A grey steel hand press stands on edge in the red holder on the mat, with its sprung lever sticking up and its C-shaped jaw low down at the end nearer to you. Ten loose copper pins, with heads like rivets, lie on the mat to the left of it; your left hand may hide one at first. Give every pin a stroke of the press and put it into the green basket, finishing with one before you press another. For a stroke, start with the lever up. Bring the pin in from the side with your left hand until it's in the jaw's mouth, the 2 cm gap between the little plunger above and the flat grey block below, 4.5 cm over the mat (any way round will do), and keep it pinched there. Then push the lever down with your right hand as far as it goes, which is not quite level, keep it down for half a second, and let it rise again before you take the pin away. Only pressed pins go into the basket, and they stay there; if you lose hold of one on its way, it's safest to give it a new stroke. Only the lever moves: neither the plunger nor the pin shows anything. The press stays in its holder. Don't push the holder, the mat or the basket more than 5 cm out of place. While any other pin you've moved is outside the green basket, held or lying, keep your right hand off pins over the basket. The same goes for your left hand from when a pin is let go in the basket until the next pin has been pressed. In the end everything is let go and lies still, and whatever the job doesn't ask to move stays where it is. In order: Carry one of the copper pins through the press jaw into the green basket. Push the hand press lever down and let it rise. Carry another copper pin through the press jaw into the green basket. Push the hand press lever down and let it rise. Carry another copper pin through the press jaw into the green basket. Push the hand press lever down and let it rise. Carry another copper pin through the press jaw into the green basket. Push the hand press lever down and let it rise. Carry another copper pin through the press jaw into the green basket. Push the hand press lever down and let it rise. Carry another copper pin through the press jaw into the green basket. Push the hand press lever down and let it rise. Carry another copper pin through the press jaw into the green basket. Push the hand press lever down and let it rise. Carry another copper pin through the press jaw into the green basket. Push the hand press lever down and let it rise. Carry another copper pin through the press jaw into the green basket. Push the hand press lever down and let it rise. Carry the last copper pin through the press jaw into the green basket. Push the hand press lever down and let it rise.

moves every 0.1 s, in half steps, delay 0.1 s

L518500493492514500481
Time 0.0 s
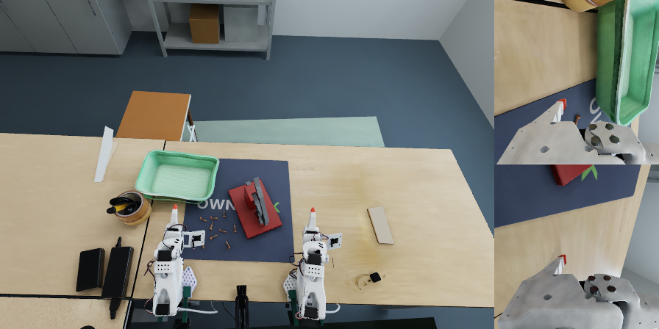C560 R552704310516570569499570429115 L447707312497573569492568427115

L539500486484528499481
R498504498 L547500482484534499467
L545496482490534502478
L545496482492536502467
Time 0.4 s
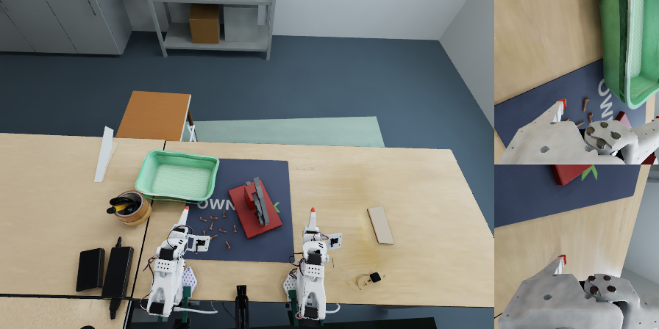C560 R552704310516570569499570429115 L454707310509579561478561424086

L545496484492536502478
L545496486492534502467
L547494488494534502478
L547494488492534502467
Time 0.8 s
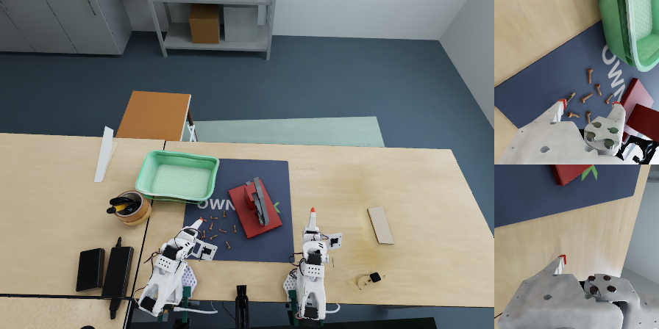C560 R552704310516570569499570429115 L463708306522583551457555428048

L545496486488532505478
L543498486486530507486
L543498486488528507500
L541496488488526509500
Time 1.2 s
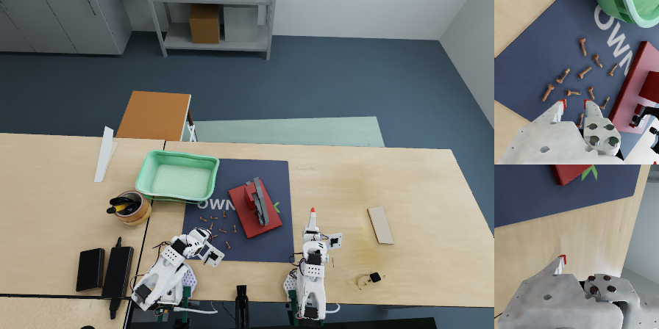C560 R552704310516570569499570429115 L472708303528589536438546436021

L539498488487524511500
L535498488487520511500
L533500488487518513500
L529500487487516513500
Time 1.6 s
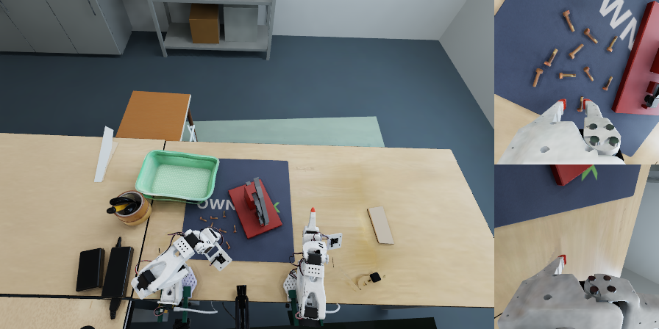C560 R552704310516570569499570429115 L479708301525594523425534443021

L527500487487514515500
L527500489487514515500
L524502491489512516500
L522504491489510514500
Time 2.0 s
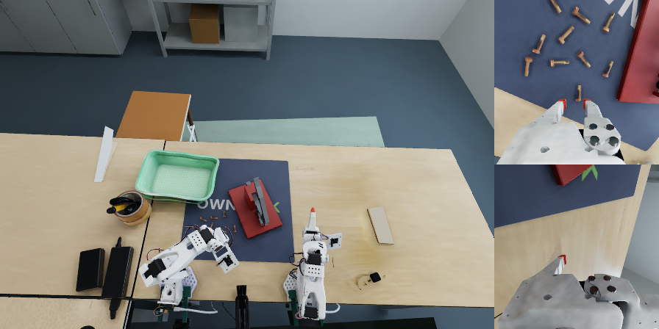C560 R552704310516570569499570429115 L485709298516598511416519450021

L522506491491510514500
L514502495496506508500
L504506498496500508500
L502510500494500510500
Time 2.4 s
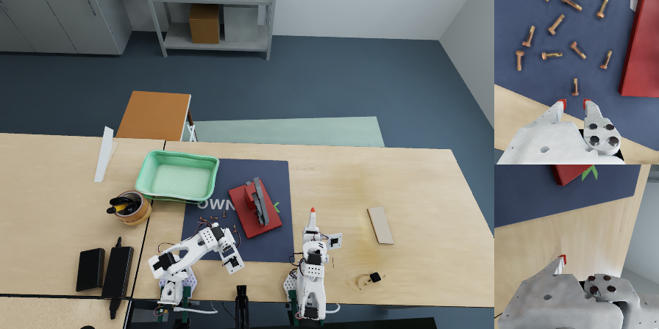C560 R552704310516570569499570429115 L488711297508600505412509454021

L502514500494500510500
L502506498
L502506500498500506500
L502508500496500508500
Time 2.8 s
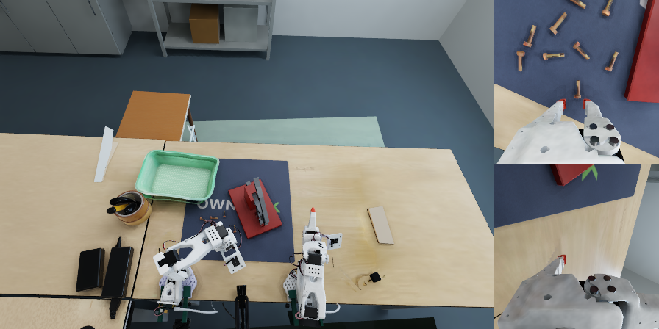C560 R552704310516570569499570429115 L487713297502600501412502453021

L500512500494498510500
L502506500496498506500
L502500500
hold
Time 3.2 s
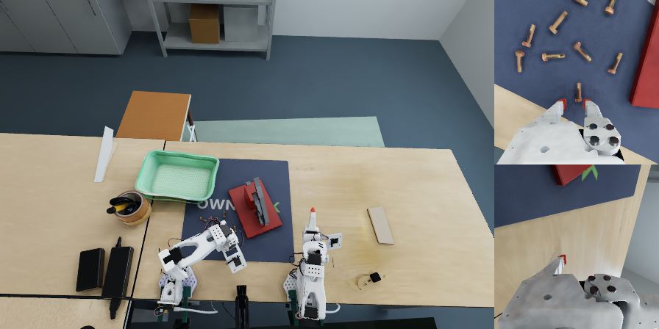C560 R552704310516570569499570429115 L487715297497600498412496453021

hold
hold
L504506498500500498500
L504512498
L504516498
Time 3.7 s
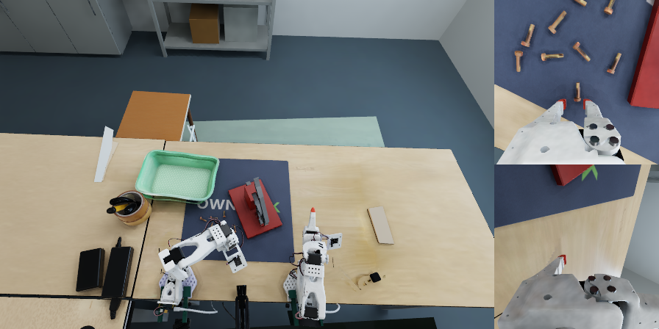C560 R552704310516570569499570429115 L488715297498600499412497453021

L502514498500500500500
L500512498
L500514498
L500516498
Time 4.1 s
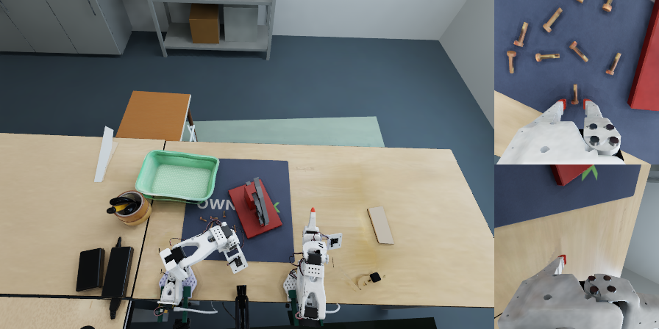C560 R552704310516570569499570429115 L488717297499600499412498453021

L498512498
L498508498
L496506496
L496506496
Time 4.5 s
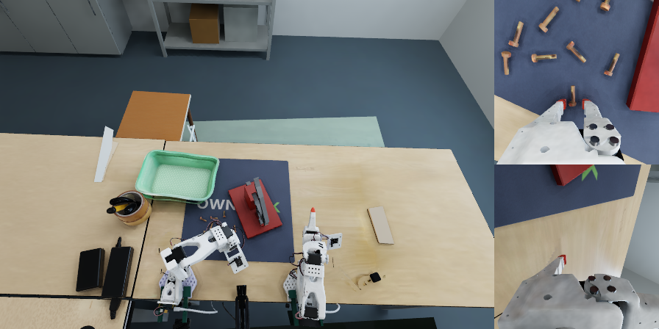C560 R552704310516570569499570429115 L489719297500600500412500453020

L496506496
L496506496
L496506496
L496506496498500502481
L496504498500500502481
L492504496498500504490
L494504496498500504492
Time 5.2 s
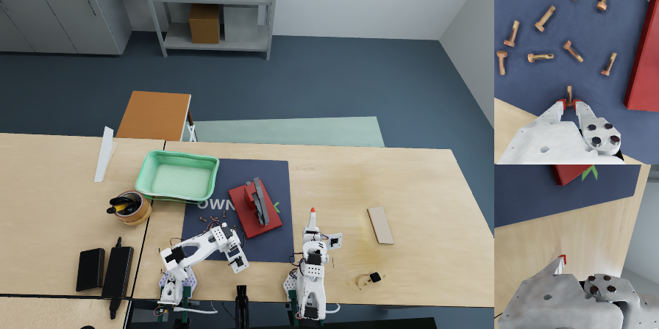C560 R552704310516570569499570429115 L490719298502600501412502453009

L496502498498500502492
L494502498498500502492
L496502498
hold
hold
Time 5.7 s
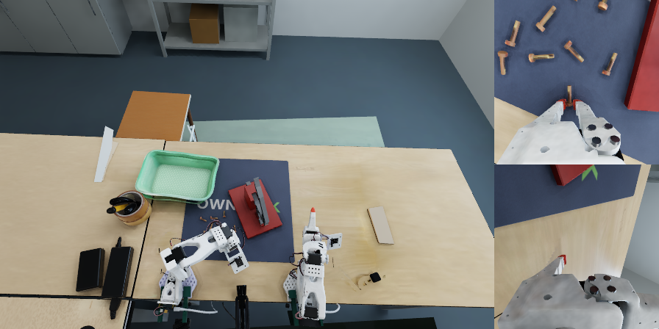C560 R552704310516570569499570429115 L490719298502600501412502453009

hold
R478498501498484500477 L498486498502500498492
R456498502496470500477 L498470498504498494492
R448490506498462500461 L518454509513496477492
R448484508500462498474 L541440522524494457492
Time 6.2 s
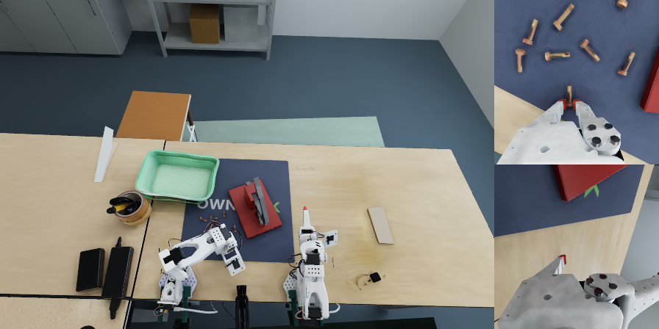C560 R547704310506572570509569428091 L486718295496600498412496452009

R456482506502462492461 L551444526528494449492
R464482504503464486474 L553450527526494449492
R468480502505464486461 L549456524524492451492
R468478502507466484473 L547458522524494451492
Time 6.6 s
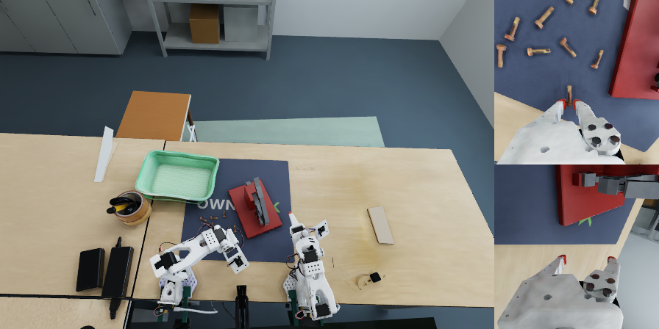C560 R538701311492571570531568434045 L492712298519598511417522449009

R470474503507466484461 L543462522522494453492
R472472503507466482473 L543462522522494451492
R476468501507468480487 L541462520522494451492
R478466499507468480500 L539460518520494451492
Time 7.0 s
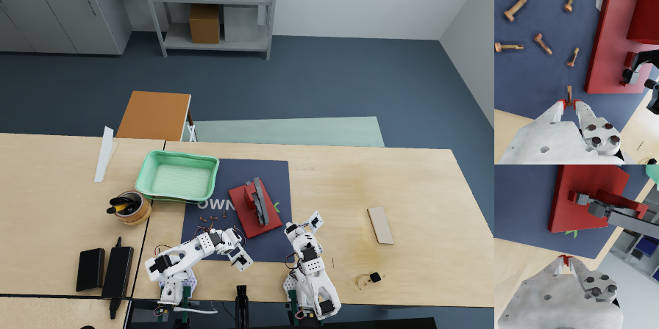C560 R532695311483569571554566448000 L498710301540589523427546449009

R480460501509468478500 L537460518520494453492
R482456503511470478500 L537460518520496451492
R482456503513470479500 L535462518520496451492
R482456505513470479500 L533466516518496453492
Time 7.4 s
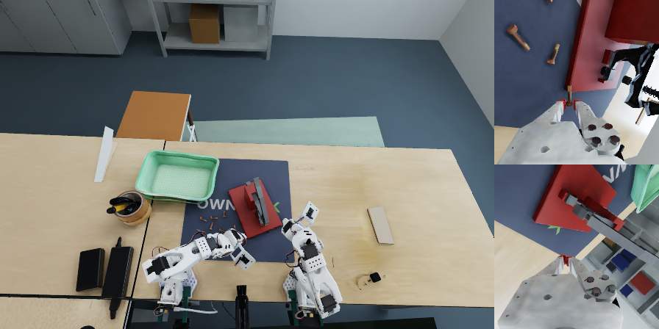C560 R529687312478566572573560467000 L503709303559574532443566452009

R478458507513470479500 L531466515516496455492
R475462511513470481500 L531468515516496455492
R473468513513470479500 L531472514514498459492
R473468515513470479500 L531474514514498461492
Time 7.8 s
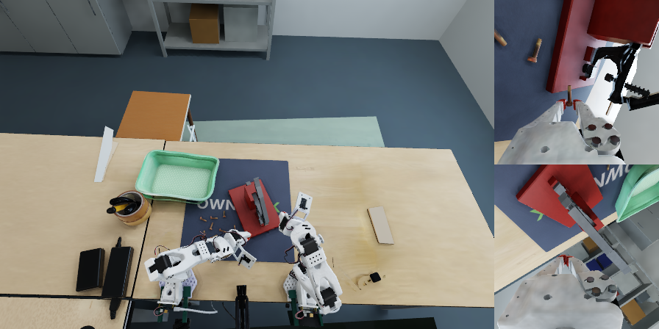C560 R524678313473562573586550490000 L507708305574554540462582457009

R473472515513474483500 L531472515514498465492
R475480515513478487500 L527472513511498471492
R477486513511482488500 L525468513511500473492
R486490509506488494500 L523466511511500477492
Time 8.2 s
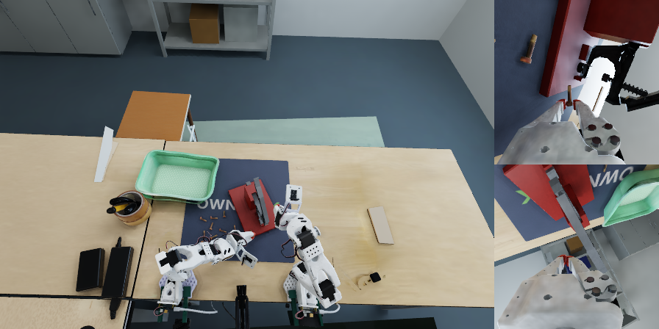C560 R520673316468560573592539509000 L510709306580542543474588460009

R488492509506490494500 L520466511509500480492
R486492509506488492500 L518464511507500482492
R486494509506488492500 L518462509507500482492
R486494509506490494500 L516464509509500484492
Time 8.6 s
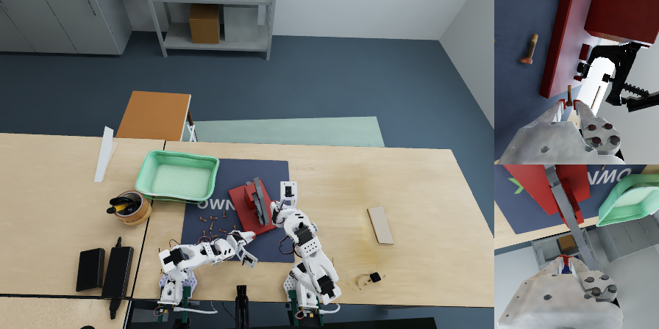C560 R518672317466558573593534516000 L510709306581541543476589461009

R486494509506490494500 L518464509509500484492
R488494507506490492500 L512474507507500488492
R490496506504492496500 L506482504504500492492
R496498504 L504488502
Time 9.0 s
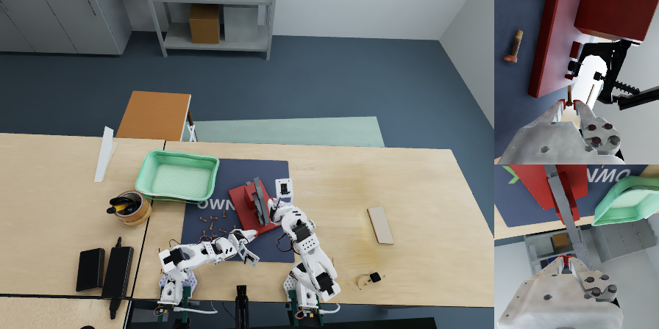C560 R515671319463557574593529523000 L512707307582536544480590462009

R496500502 L502490502
L502496502
hold
hold
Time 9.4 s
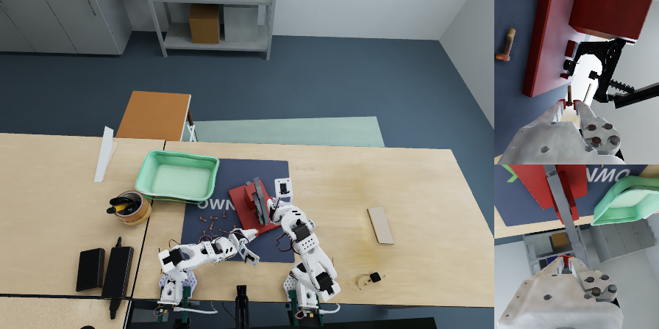C560 R515670319463557574593529524000 L512705307583534544482591463009

hold
hold
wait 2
R492500504506488490500 L499500512500496496492
R484498507515478481500 L501500524504492494492
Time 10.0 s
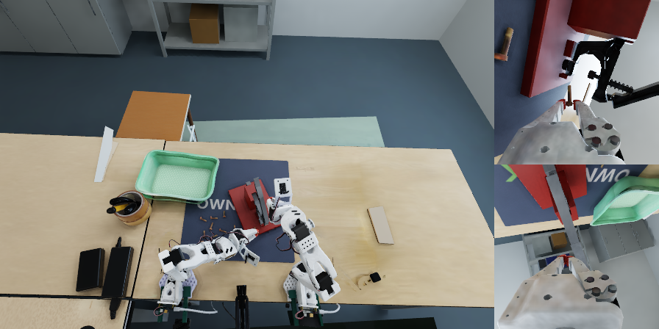C560 R515671319463557574593529525000 L512705307583534544482591464009

R479498511517476479500 L505506524504492494492
R479500513517476479500 L507506524502494494492
R488500507511486488500 L503506514
R492500506508490490500 L503504512502496496492
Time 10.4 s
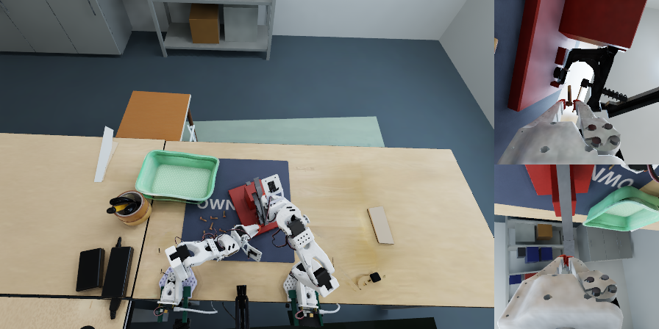C560 R511670321459554574590510543000 L514704311583527548489594466009

R492500508511488486500 L505506512
R490500508511486486500 L507506514502496496492
R494500504506492492500 L507506512502498496492
L510506510502498496492
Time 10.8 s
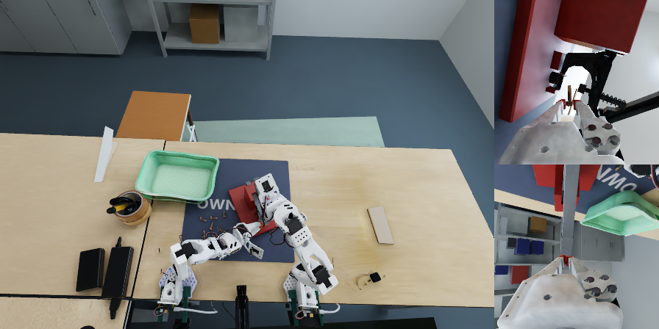C560 R509670323457552574586499551000 L516704314584523550493595468009

L510504510502498496492
L506504506
L500504504
L498504502
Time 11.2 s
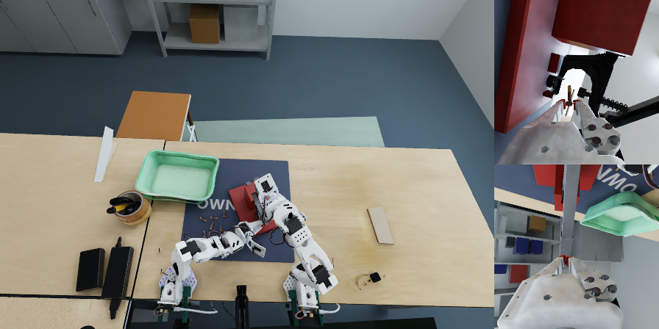C560 R509670323457552574586498551000 L517705315584520550496595470009

L498504502
L498504502
hold
L498504502
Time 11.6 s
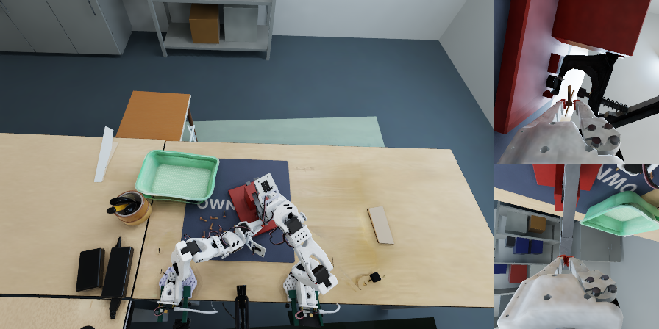C560 R509670323457552574586498551000 L517705315584520551496595470009

hold
hold
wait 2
R498512510
R495526518500502500500
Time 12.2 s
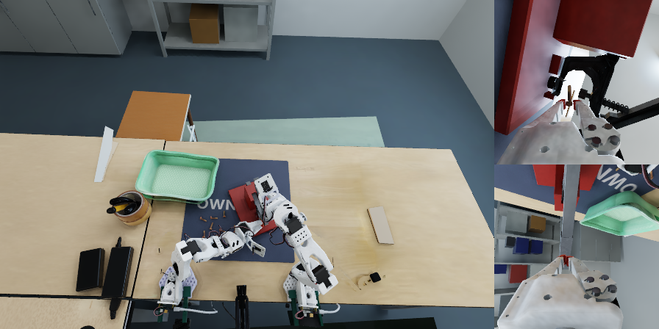C560 R509670323457551575586498551000 L517705315584520551496595470009

R493542530
R490548536496504498500
R492552532492504496500
R497552522492504496500
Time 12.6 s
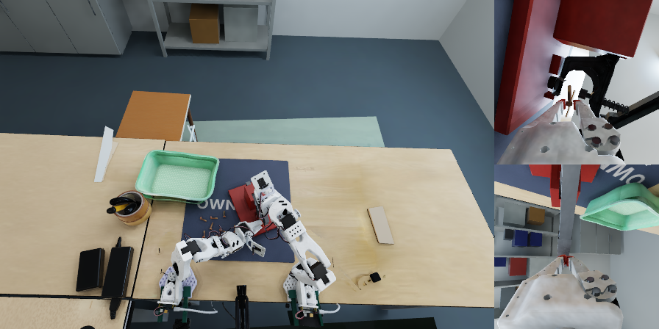C560 R506674329455546577586498551000 L517705315584520551496595470009

R499548514492504496500
R502544510492502496500
R504542508490502496500
R504540506490502494500
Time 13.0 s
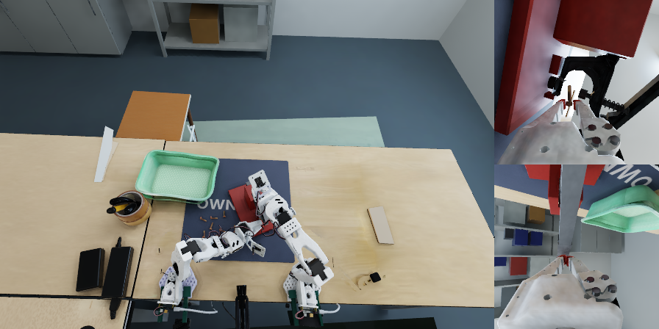C560 R504678332455544578586498551000 L517705315584520551496595470009

R504538506490502494500
R504538504490502496500
R506538504490502496500
R506538504490502494500
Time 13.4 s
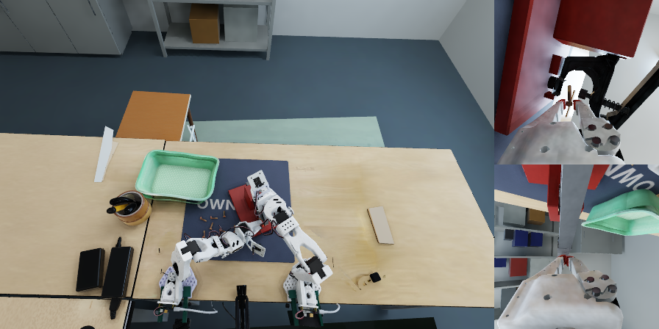C560 R504681333455545578586498551000 L517705315584520551496595470009

R506532502490502496500
R506526498490502496500
R506524498490502496500
R508522498490502496500
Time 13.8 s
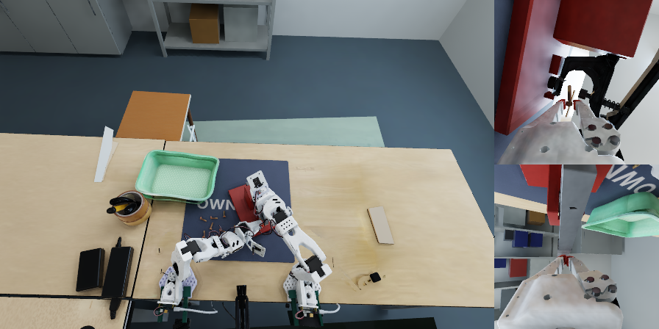C560 R504683334455545578586498551000 L517705315584520551496595470009

R508524498490502496500
R506524498490502496500
R504516498492502496500
R504510500
R504508500
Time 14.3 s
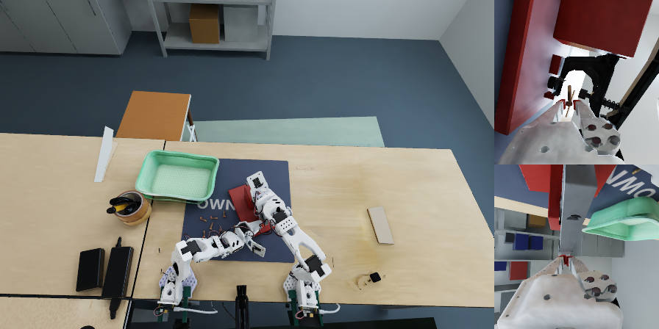C560 R504684334456547577586498550000 L517705315584520551496595470009

R504508498
R502506500
R502506500
R502504500
R502504500
R502504500
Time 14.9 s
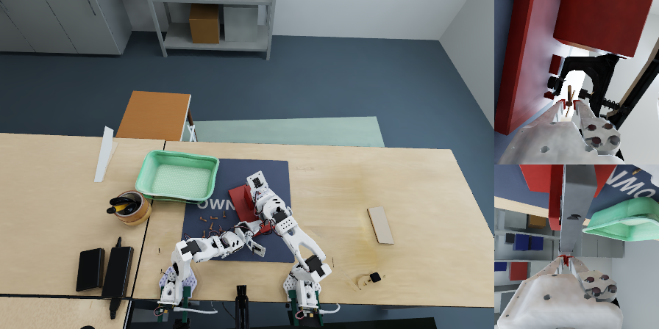C560 R504684334456547577586498550000 L517705315584520551496595470009

hold
R500504500
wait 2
R505474488
R509448478
R505446482506498504500
R501430476514496509500
R504414462516494511500
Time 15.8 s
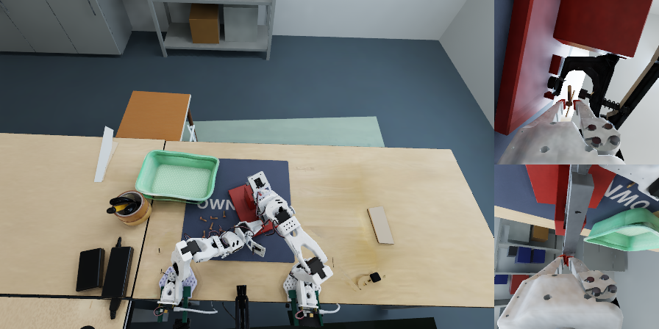C560 R507683330461557572587497549000 L517705315584520551496595470009

R502420466518494511500
R501430474518494511500
R501434472516494511500
R497444480516494511500
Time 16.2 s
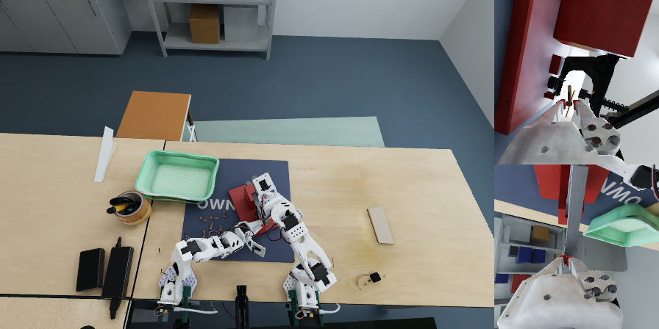C560 R510676324461558571587497549000 L517705315584520551496595470009

R492458492517496513500
R492464496517496513500 L482496495
R492462496518496511500 L462492490500496502492
R492462496518496511500 L446486497494490510492
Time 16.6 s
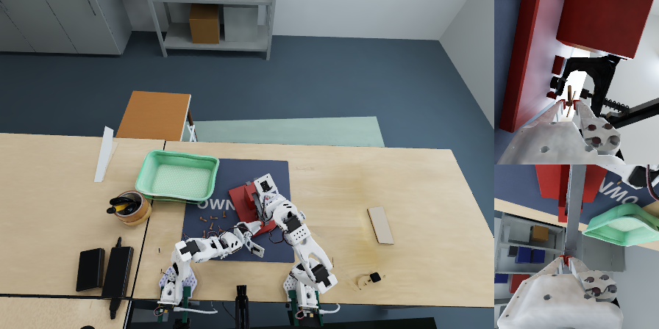C560 R510674323461558571587497550000 L515705315583521551495595469009

R492464496518496511500 L440482507489484518492
R496472498512498509500 L439478519489480518492
R496482498508498504500 L445472527491478514492
R498488498506498502500 L448468540491474512492
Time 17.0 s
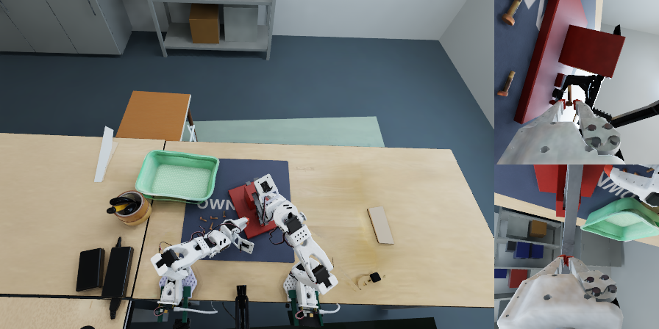C560 R510672322459555573586498551000 L503702317573534559489591461009

R500492500 L452466544491474512492
R500496500 L473470529498484504492
L469474531498482504492
L454482542492474510492
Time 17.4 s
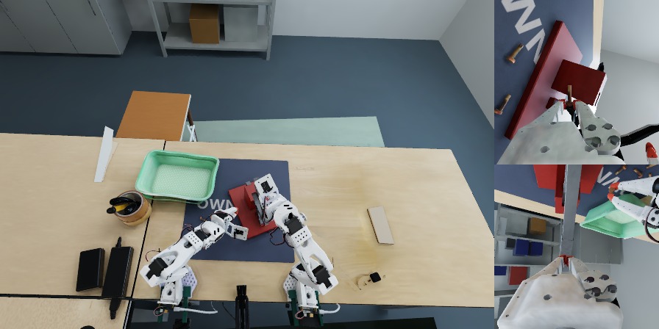C560 R509671322458553573586498551000 L494698325560544567489587452009

L466478532496482506492
L465486530494482508492
L452494542488474509492
L464494532492480508492
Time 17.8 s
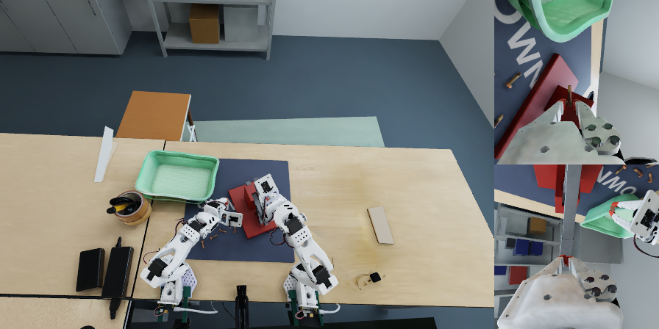C560 R509671322458553573586498551000 L485695332545552573493583445009

L465498530490482508492
L452498540486476509492
L460498532490482508492
L462502532490482506492
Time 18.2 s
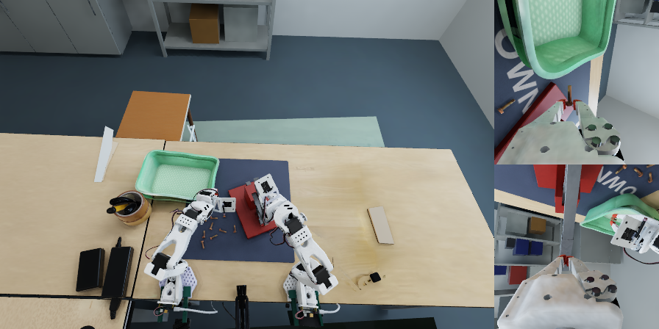C560 R509671322458553573586498551000 L476695340531560574498578438009

L452506542484478507492
L458504536488482505492
L462514534488484503492
L458528538484482505492
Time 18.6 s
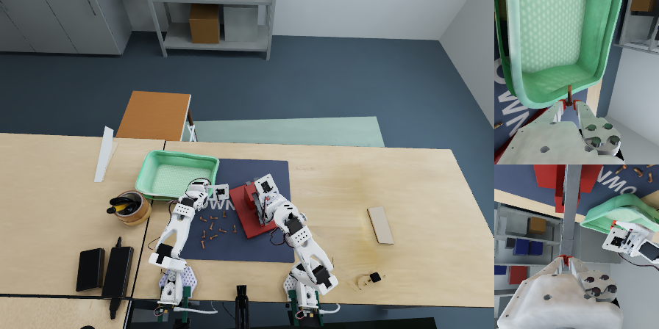C560 R509671322458553574586498551000 L468696347518567572505572431009

L458530540484482505492
L468540535484488505492
L477556529478492505492
L483548519482494505492
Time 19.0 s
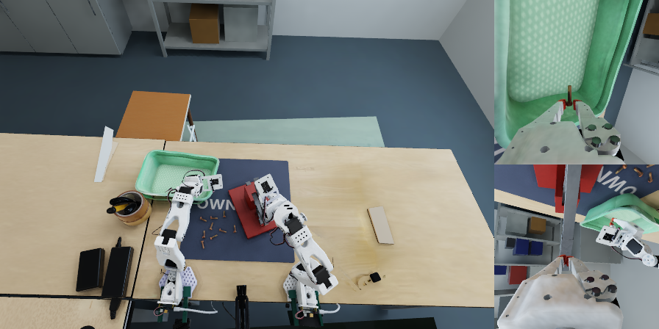C560 R509671322458553574586498551000 L460704355509576564511563423009

L493534514482498503492
L498532510476500505492
L500522504484502503492
hold
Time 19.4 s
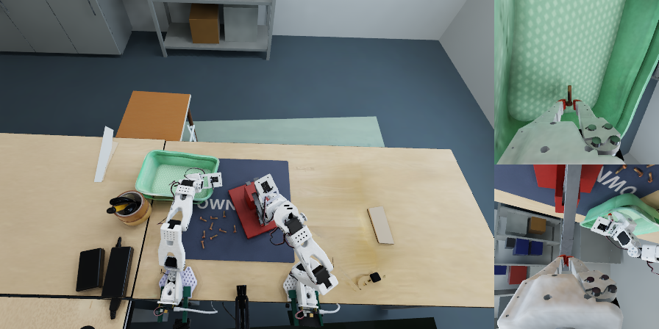C560 R509671322458553574586498551000 L459713357505585552512551415009

L500498500500502502514
L500498500500502502512
L500496500502502500510
hold
